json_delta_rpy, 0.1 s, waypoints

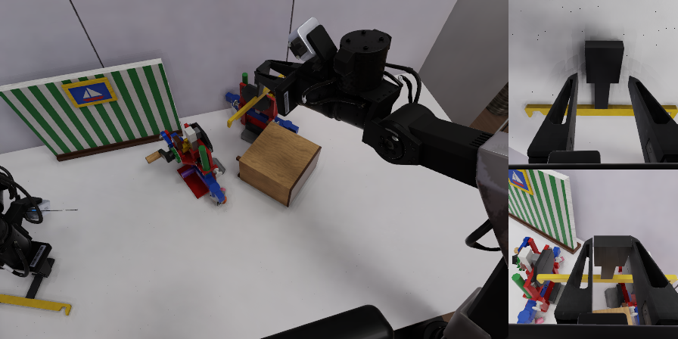R 472 -104 278, 81 54 -20, 56 -83 1, 28. L 327 387 23, -8 6 -99, -38 -92 -2, 40. Camera 58 25 663, 51 -13 -85, -26 -97 0

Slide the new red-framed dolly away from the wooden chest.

{"right": {"position": {"x": -14.5, "y": -22.6, "z": -15.7}, "rotation": {"roll": -5.4, "pitch": 5.1, "yaw": 1.5}, "grip": 0.01}, "left": {"position": {"x": 7.2, "y": -14.7, "z": 24.4}, "rotation": {"roll": 0.2, "pitch": -1.8, "yaw": -0.2}, "grip": 0.44}}
